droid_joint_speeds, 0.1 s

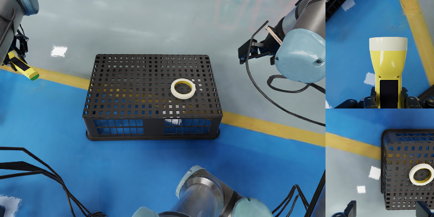R joints 48 -124 109 -97 -73 -35, 386 -319 409, 45 -1 -89, 7 100 2, 88. L joints 98 -77 81 -94 -90 -222, 561 462 283, 0 1 -100, 76 -65 -1, 35. Camera -45 9 794, 59 -8 -81, -9 -100 3

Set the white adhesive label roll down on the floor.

[0.59, 0.61, -0.03, -0.20, -0.28, 0.90, 0.00, 0.00, 0.00, 0.00, 0.00, 0.00, 0.00, 1.00]
